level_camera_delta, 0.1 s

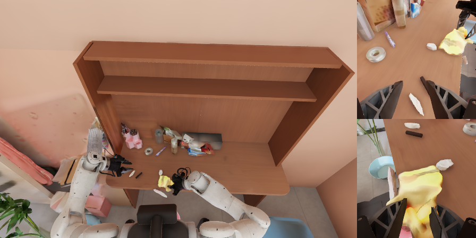R -43 1138 492, -65 72 25, 36 1 93, 26. L -299 1073 581, 70 67 25, 33 0 -94, 36. Camera 1170, 0 73 68, 100 -1 0

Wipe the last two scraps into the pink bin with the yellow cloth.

R496499494501498500474 L500500500500500500499
